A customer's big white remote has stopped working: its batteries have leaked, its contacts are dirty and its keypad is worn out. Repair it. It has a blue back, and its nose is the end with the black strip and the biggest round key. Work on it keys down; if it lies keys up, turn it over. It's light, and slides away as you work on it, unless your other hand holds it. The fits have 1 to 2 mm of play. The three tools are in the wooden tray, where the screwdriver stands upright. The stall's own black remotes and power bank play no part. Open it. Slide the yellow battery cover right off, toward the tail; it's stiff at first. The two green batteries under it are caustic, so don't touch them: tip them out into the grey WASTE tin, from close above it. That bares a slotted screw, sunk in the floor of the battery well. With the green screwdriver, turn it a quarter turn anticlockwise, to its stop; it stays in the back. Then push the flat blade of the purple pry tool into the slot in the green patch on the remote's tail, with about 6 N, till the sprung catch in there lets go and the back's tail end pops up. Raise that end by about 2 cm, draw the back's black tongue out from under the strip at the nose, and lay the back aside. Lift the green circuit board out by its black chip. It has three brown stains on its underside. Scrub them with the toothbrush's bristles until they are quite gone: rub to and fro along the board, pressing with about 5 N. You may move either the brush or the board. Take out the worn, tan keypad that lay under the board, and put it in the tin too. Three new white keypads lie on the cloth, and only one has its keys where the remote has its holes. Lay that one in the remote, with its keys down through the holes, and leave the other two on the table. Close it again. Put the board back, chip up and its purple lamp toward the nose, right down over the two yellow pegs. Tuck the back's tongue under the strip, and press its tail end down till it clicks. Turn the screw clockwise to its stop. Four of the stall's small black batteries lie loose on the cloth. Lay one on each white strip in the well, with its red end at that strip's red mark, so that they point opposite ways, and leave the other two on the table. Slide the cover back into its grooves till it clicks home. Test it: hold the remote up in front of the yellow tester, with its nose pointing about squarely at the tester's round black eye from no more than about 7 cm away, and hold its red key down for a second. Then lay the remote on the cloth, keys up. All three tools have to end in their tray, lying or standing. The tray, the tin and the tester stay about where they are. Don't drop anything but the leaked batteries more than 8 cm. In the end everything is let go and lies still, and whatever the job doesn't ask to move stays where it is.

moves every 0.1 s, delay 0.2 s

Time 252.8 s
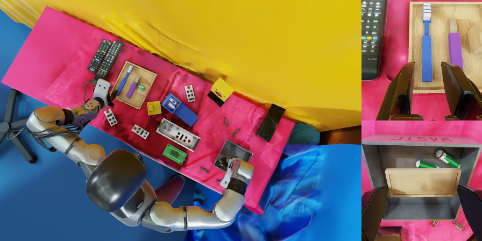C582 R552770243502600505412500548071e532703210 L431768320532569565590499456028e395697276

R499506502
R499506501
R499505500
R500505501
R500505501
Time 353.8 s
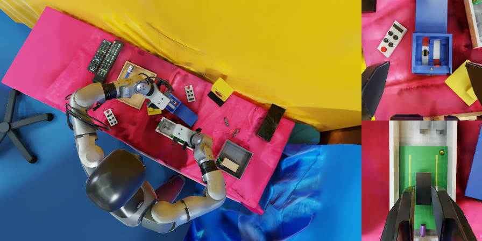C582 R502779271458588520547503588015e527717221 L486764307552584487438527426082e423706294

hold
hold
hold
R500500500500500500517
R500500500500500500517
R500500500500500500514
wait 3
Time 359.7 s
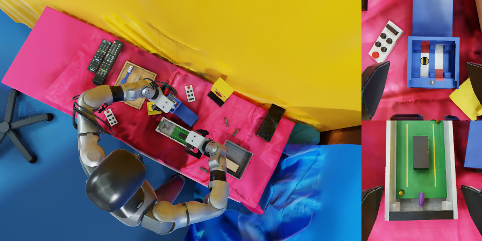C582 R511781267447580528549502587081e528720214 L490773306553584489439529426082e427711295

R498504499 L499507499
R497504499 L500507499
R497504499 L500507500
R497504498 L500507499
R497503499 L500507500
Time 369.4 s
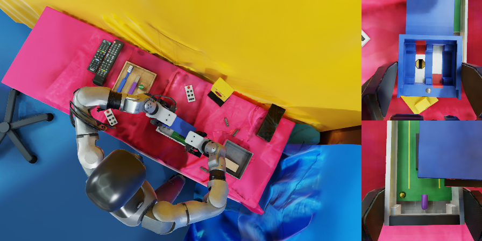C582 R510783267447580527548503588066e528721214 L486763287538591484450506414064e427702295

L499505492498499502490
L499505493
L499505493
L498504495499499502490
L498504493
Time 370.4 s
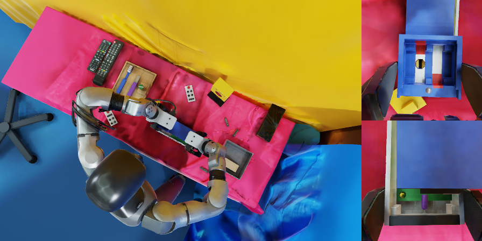C582 R510783267447580527548503588066e528721214 L485766283535592482453501412064e429704295

L498504495499499502490
L498504495
L498503497
L499502497
L500502497
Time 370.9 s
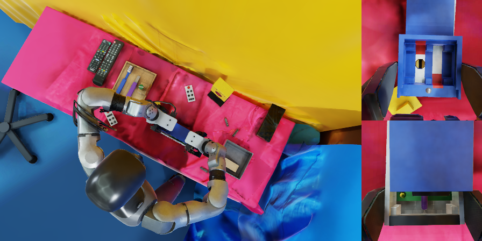C582 R510783267447580527548503588066e528721214 L484767282533592481454499411064e430704295

L500502497
L499501497
L499501498
L499501498
L499501498
L499501498
L499501498
L499501499
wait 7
L502501499
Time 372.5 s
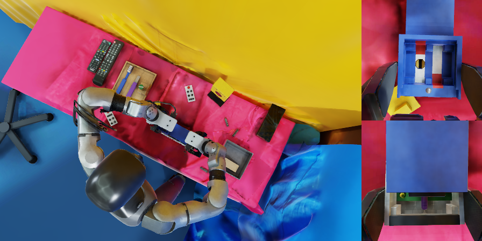C582 R510783267447580527548503588066e528721214 L484767281533592481453498412064e430704295

L503501498501499499490
L505502497502499499490
L505502497
L503501497
L503501498501500500490
L504501498502499500490
L505501497
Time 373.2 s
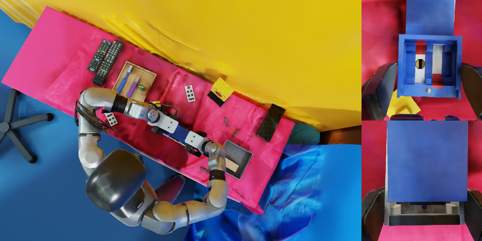C582 R510783267447580527548503588066e528721214 L486768280534592483454501411064e431705295

L505501497502499500490
L503501499
L502501499
hold
hold
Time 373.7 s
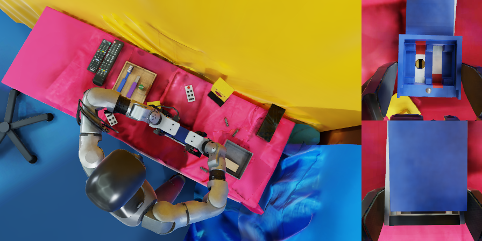C582 R510783267447580527548503588066e528721214 L487768279534593486454503411064e433706295

hold
L501501499
L501502499501500500490
L500504499502500501490
L500504500
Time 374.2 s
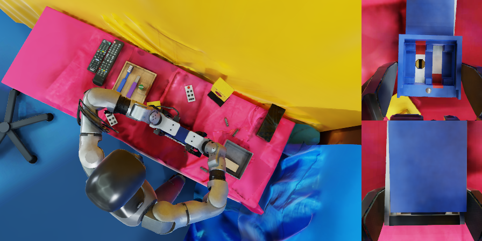C582 R510783267447580527548503588066e528721214 L487769279534593486454504411064e434706295

L499503499501501501490
L498502498
L498502497501502501490
L498502497501503501490
L498502498499502501490
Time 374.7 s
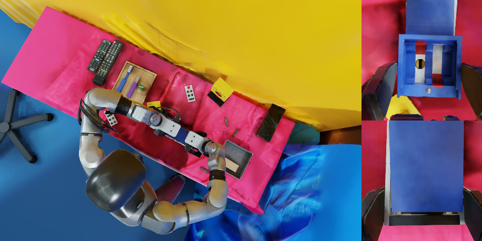C582 R510783267447580527548503588066e528721214 L487769279534593487454505411064e435706295

L498502499498501502490
L499502499496500503490
L499502499495499503490
L499502499497500502490
L499502499
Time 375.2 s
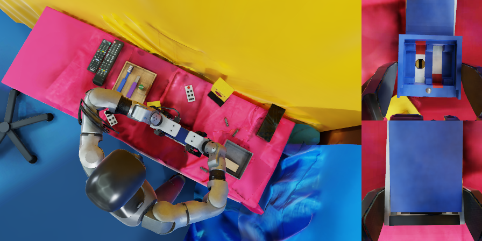C582 R510783267447580527548503588066e528721214 L487770279533593486454503411064e435706295

L499502498
L499502498
L499502498
L499502498
L499502498
L499502499
hold
L499501499
L499501498
L499501498
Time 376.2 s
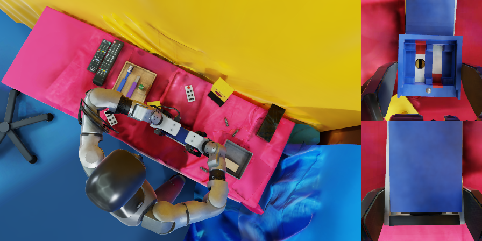C582 R510783267447580527548503588066e528721214 L487770279532593485454501411064e435706295

L499501498
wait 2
L500496500502499500490
L500491502505499498490
L500492501504499498490
L501493502502499498490
L503495503
L502496503
L502496504
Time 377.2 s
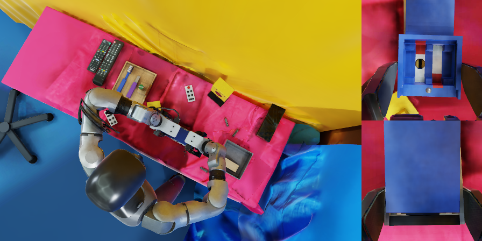C582 R510783267447580527548502588066e528721214 L487769278532594487454503411064e435706295

L503496504
L503496504
L502496504
L502496503
L502496503
L502496504
L502496504
L502496504
L503496504
L503496504
L502497503
L502497502
L502497502
L502497502
L502498502
L502498502
L502498502
L501498502
L501498502
L502498502
L502499503
L503500504
L502501504
L502503503
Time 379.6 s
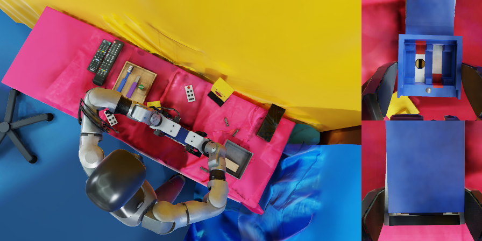C582 R510783267447580527548503588066e528721214 L487768279533594487454504411064e435706295

L501504502
L501504502
L500503501501501500490
L500502499501502500490
L499501498501503500490
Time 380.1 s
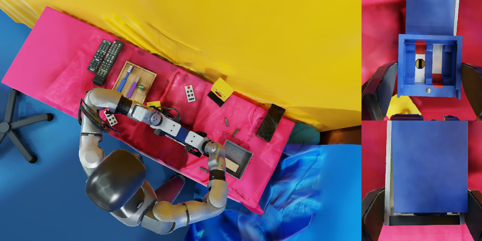C582 R510783267447580527548503588066e528721214 L488769279533593488454505411064e435706295

L499501497
L499501498499502500490
L500501500497500501490
L501501502496499502490
L501501501496498502490
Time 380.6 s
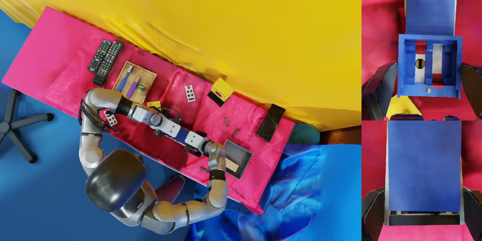C582 R510783267447580527548503588066e528721214 L487770279533594487452505412064e435706295

hold
hold
hold
hold
L502500500
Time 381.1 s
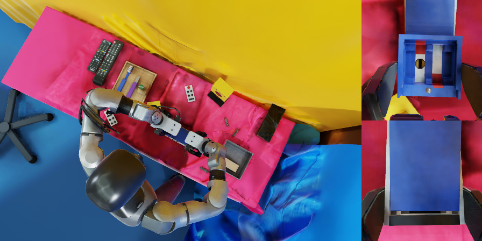C582 R510783267447580527548503588066e528721214 L487770279531594484453501412064e436706295

L503499500
L503499500
L503499500
L504498499
L504498500
L503498500
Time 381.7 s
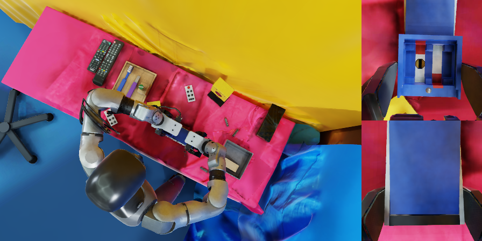C582 R510783267447580527548503588066e528721214 L488770278531594484453500412064e436707295

L503499500
L503499500
L503499500
L503498500
L502498500
L502499500
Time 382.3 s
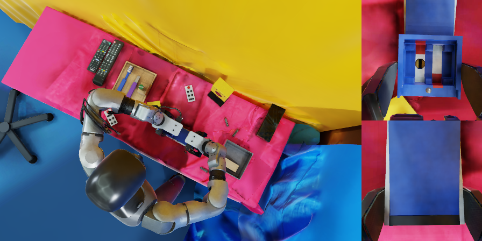C582 R510783267447580527548502587066e528721214 L488770278530594484454500411064e436707295

L502499500
L502499500
L502498500
L502498500
L502499500
L502499500
L502498500
L502498500
L502499500
L502499500
L502499500
L502499500
L502499500
L502498500
L502498500
L502499500
L502499500
L502499500
L502501500499500497490
L501504501497500494490
L500506501496500492490
L501504501498500494490
L502503502499500495490
L502504501499500495490
L501505502498500493490
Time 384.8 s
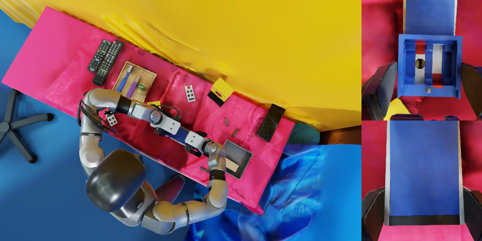C582 R510783267447580527548502588066e528721214 L488772279535591480454498411064e433709295

L501503501499500495490
L502502501500500496490
L501502502500500496490
L501504502499500496490
L501504502499500496490
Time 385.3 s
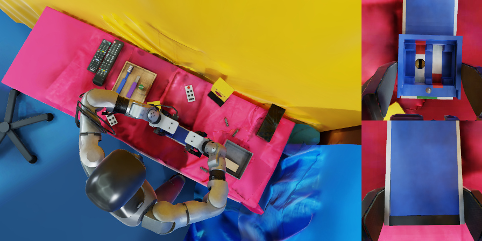C582 R510783267447580527548502588066e528721214 L488774279540589478454498411064e431710295

L501504502500500497490
L500505501
L500506500
L500507501
L499507501
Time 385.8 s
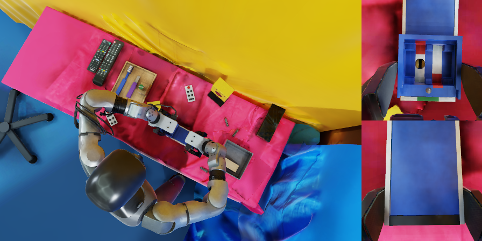C582 R511783267447581527548502587066e528721214 L488775279543587477454499411064e429711295

L498508501
L498508501
L498508501
L497508502
L497508502
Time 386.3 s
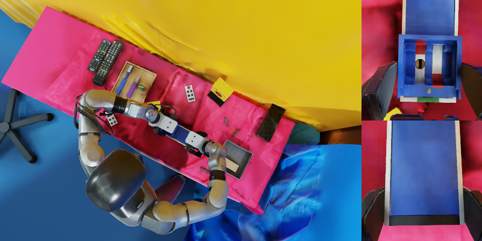C582 R511783267447581527549502587066e528721214 L488775279544586476453500412064e429712295

R498500500 L497508502
R498500500 L497508502
R498500500 L497508502
R498500500 L497508502
R498500500 L496508502
R498500500 L496508502
R498500500 L497505502
R498500500 L498502501
R498500500 L498500501
R498500500 L499497500
R498500500 L499498500500499501519
L500498501501499500519
L501499501500500499516
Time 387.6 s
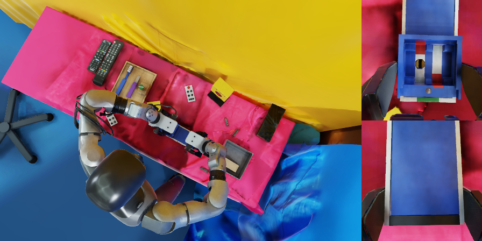C582 R511783267447581527548502587066e528721214 L488775279543587477454499411065e429711295

R503501499
R504501499
R504501499 L498501501
R503501499 L498501501
R504501499 L496488502
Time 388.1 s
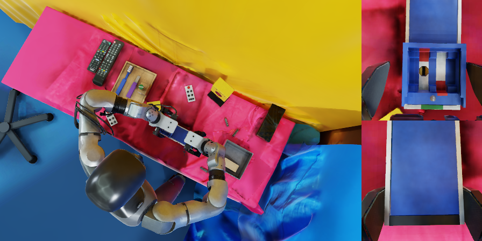C582 R509782267446580527547503588066e528721214 L489775279545586477454500411081e429711295

R504501499 L494476503
R504501499 L492467502
R503501499 L492466499
R503501499 L494479497
R503501499 L496491497
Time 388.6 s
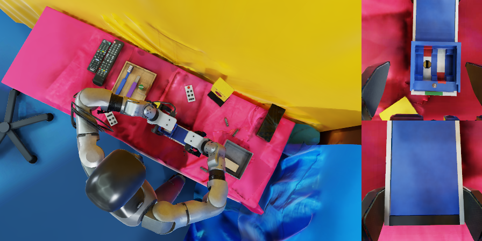C582 R509782267446580527548502588066e528721214 L488766281545586478454502411081e427707295

R503501499 L497500497
R503501499 L498500499
R502501499 L498500499
R502501499
R502501499
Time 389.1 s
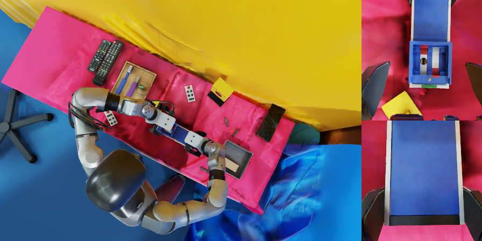C582 R510783267446580527548502588066e528721214 L487762280545587477454500411081e425704295

hold
hold
R502500499
hold
hold
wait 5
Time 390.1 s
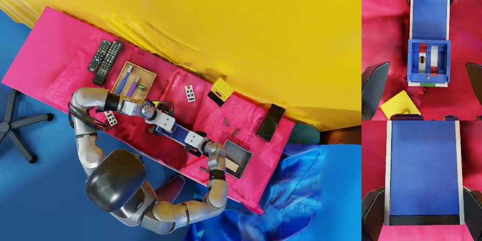C582 R510783267447580527548503588066e528721214 L486762280544587477454500411081e425703294

L500481500501500500461
L500463500501500500461
L499450499500500501475
L498451497498500502494
L498451497
L498451498
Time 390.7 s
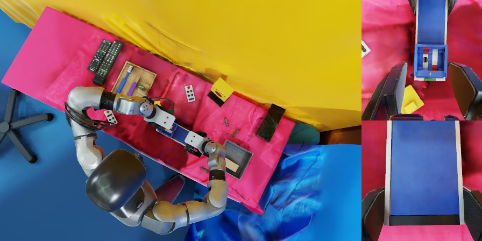C582 R510783267447580527548502588066e528721214 L487747280545587479453502412044e424696293

L498450501
L498450501
L499469501
L500487502
L501500502
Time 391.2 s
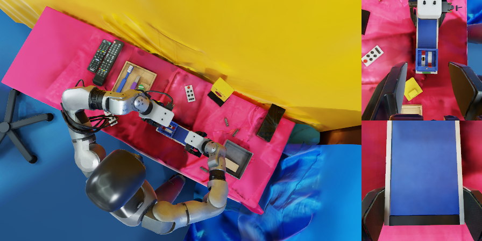C582 R510783267447580527548502588066e528721214 L486725280544587478454501411044e424686291

L502500502
L502500502
L502500502
L502500502
L502500502
L501500502
L501500502
L502500502
L502500502
L502500502
L502500502
L502500502
L502500502
L502500502
L502500502
L501500502
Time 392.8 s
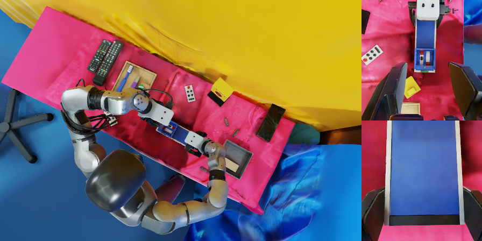C582 R510783267447580527548502588066e528721214 L486725280544587477454500411044e425685290

L501500502
L501501502
L501501502
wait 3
L501502505500499500500e501501501
L502508514499496502500e502503502
L501518527499492505500e504506503
L497529542500488508500e505509504
